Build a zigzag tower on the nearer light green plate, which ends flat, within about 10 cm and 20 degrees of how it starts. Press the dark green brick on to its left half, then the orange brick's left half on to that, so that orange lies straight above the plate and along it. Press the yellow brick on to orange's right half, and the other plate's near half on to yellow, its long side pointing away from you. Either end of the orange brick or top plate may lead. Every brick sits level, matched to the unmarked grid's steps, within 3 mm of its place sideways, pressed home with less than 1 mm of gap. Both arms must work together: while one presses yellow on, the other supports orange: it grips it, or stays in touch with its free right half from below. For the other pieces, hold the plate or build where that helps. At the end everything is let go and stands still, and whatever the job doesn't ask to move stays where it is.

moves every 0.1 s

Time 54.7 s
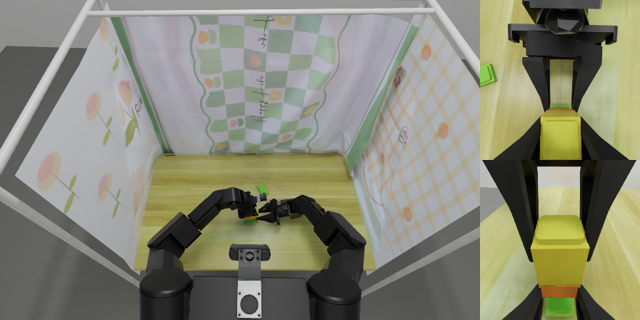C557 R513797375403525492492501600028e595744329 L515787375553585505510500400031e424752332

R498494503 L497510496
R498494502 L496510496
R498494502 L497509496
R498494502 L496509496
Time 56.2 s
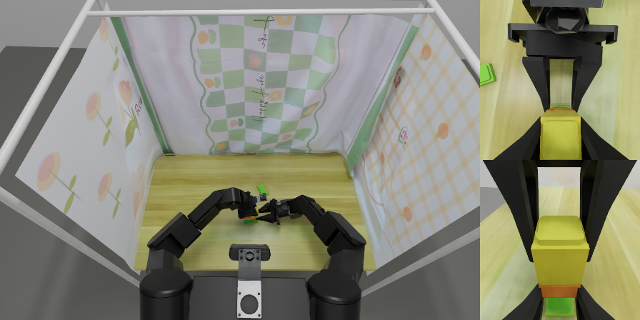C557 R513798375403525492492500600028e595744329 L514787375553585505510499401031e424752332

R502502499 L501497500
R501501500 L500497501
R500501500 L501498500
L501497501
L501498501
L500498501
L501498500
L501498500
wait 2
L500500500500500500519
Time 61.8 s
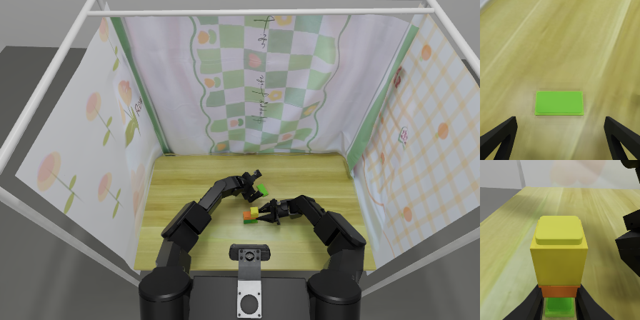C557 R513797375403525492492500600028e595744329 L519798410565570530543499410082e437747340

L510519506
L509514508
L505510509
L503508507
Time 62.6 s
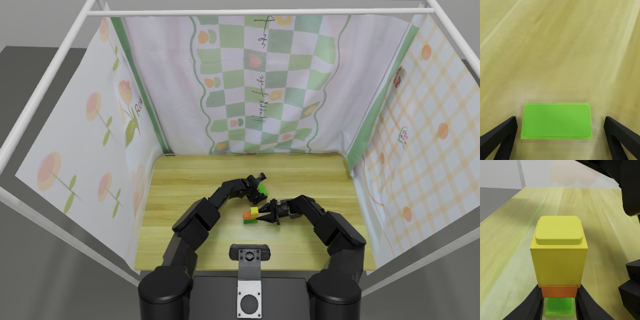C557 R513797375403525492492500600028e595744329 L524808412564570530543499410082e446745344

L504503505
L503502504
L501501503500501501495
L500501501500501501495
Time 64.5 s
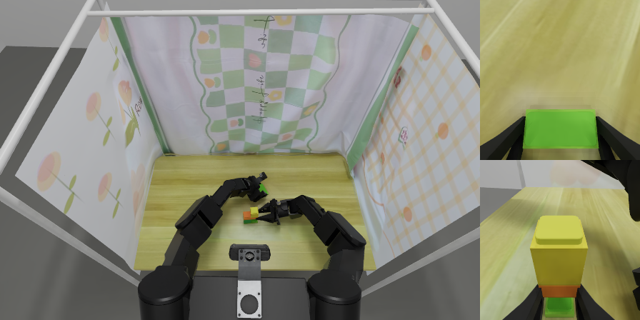C557 R513797375403524492492500600028e595744329 L525808413564571529543499409063e448743346

L499484499
L495469493501503499490
L487459488501505499490
L475452483502507499490
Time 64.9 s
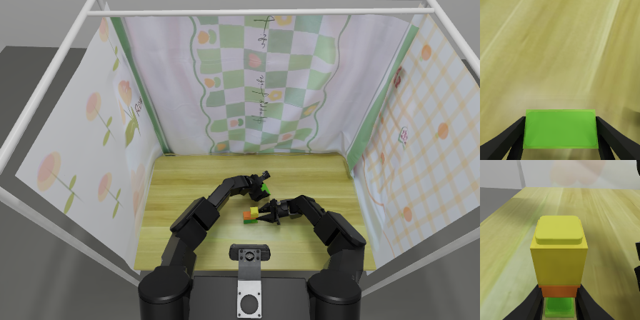C557 R513797375403524492492500600028e595744329 L526797408565572523536498407063e442745343

L473449478503509499490
L477449471503511499490
L478450468502511499490
L477464468503510500490
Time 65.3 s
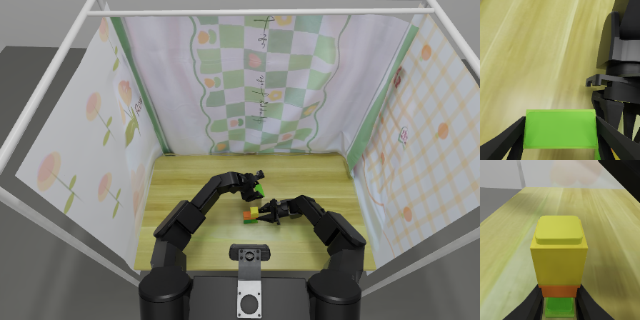C557 R513797375403524492492500600028e595744329 L519779396568572513521498402063e429746339

L475478470503508500490
L476489471501506500490
L480494480501504501490e481505485
L485497483501503500490e486505487
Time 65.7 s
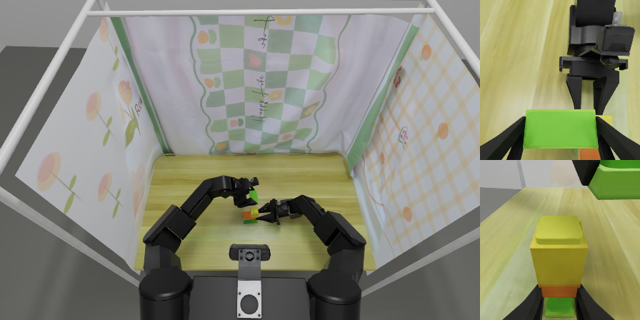C557 R513797375403524492492500600028e595744329 L513775386569572508512499401063e420747335

L490498484500502499490
L488503483500502501490
L487504487500502501490
L489503492
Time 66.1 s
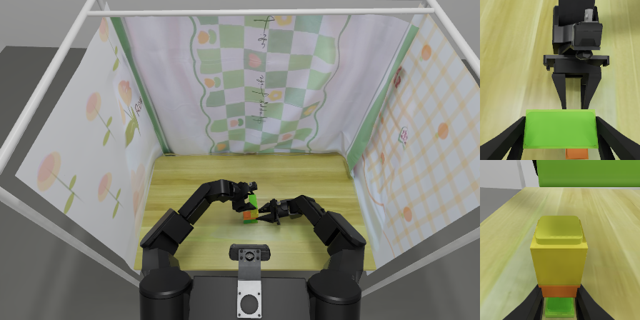C557 R513797375403524492492500600028e595744329 L512774381570571506509499400063e418748332

L492504496
L495506498
L496508499
L497509499
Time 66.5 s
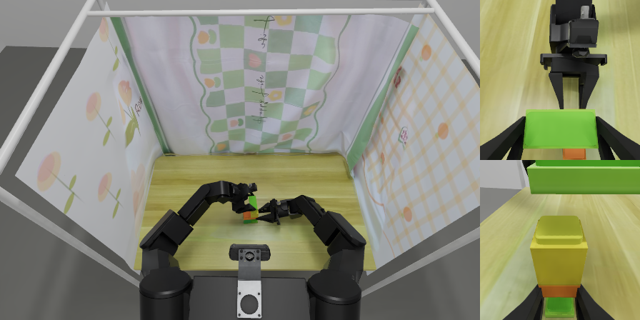C557 R513797375403524492492500600028e595744329 L512775380571571506509499400063e418749331

L498509499
L499509498
L499508498
L499505499
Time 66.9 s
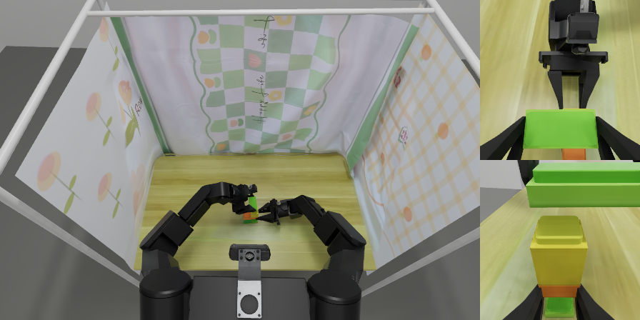C557 R513797375403524492492500600028e595744329 L512776380570571506509500400063e418749331

L499504499
L499504500
L499504499
L498504500
L499503500
L499503500
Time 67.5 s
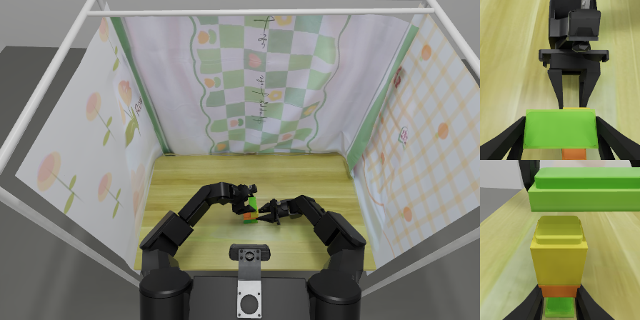C557 R513797375403524492492500600028e595744329 L512777380570571506509500400063e418749331

L499502499
hold
hold
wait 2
L500501500
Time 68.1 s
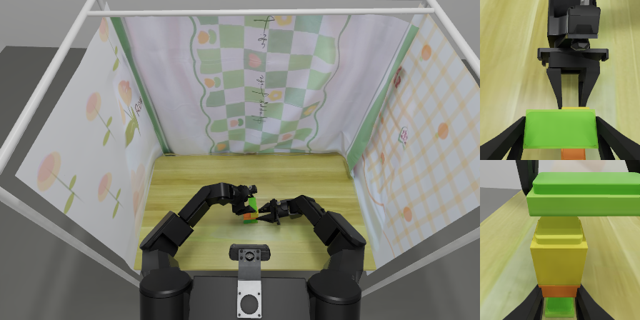C557 R513797375403524492492500600028e595744329 L512778379570571506509499400063e418750330

L501502500
L502503499
L503504499
L504504498
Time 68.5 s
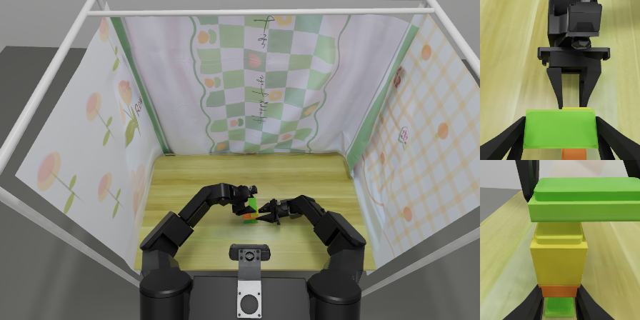C557 R513797375403524492492500600028e595744329 L512779379570571506509500400063e418750330

L504504499
L503503499
L501502499
hold
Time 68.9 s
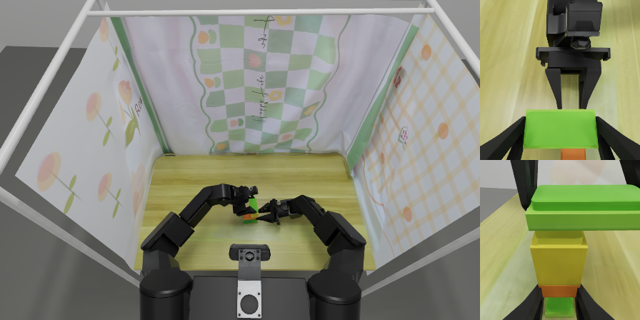C557 R513797375403524492492500600028e595744329 L513779379570571506509500400063e419750330

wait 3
L502502500
L502503499
L501505499
L500506499
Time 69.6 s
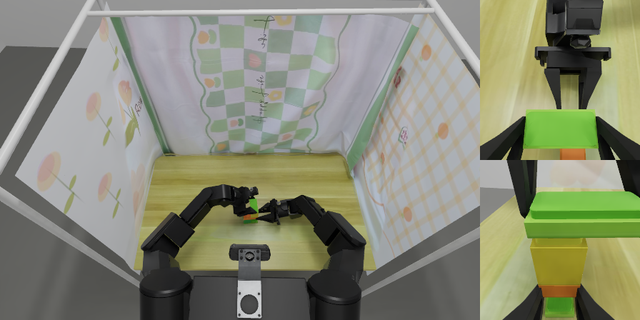C557 R513797375403524492492500600028e595744329 L513780379570571506509500400063e419751330

L499506499
L499506498
R500498501 L498508498
R499497501 L497511498
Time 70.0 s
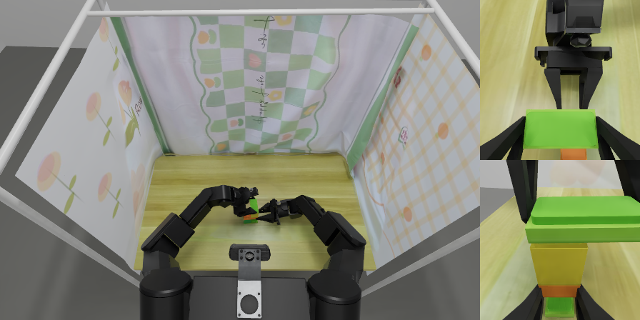C557 R513797375403525492492500600028e595744329 L513781379571570507509501400063e419751330

R498495502 L496514497
R497493503 L494517496
R498494503 L495514496
R498494503 L495514496498499502490
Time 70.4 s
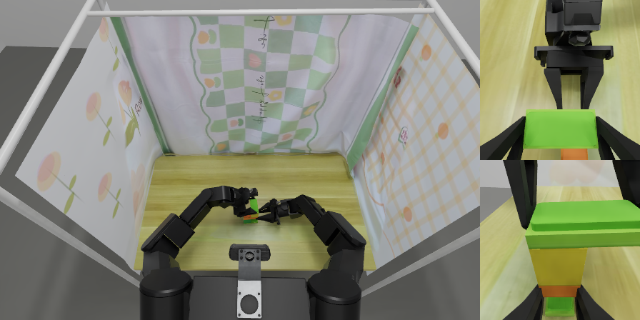C557 R513798375404525492492501600028e595744329 L513782379572569508509502400063e419751329

R498495503 L495514496498499503490
R498494503 L494514495497499503490
R498494503 L495513495497500503490
R499496502 L496511495497500503490
R499498501 L497508496497499502490
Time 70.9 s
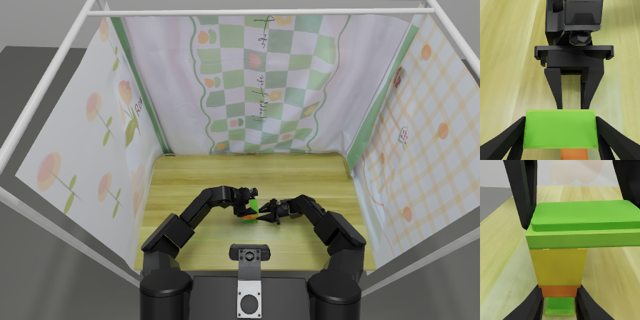C557 R513798375404526492492501600028e595744329 L513782379571570508509502400063e419751329

R500499500 L497507497498500502490
R500500500 L498504497
R501501499 L499501498
R501502499 L498500499
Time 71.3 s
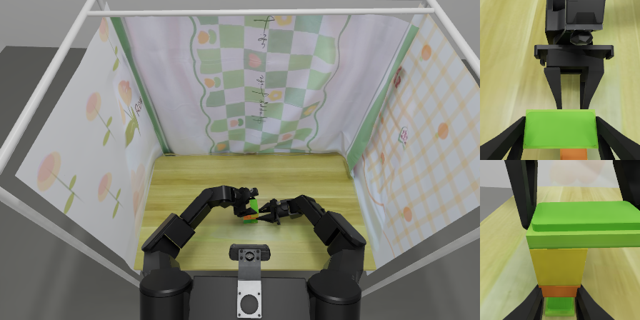C557 R513798375404525492492501600028e595744329 L513782379570571507509501400063e419751329

R501502499
hold
hold
hold
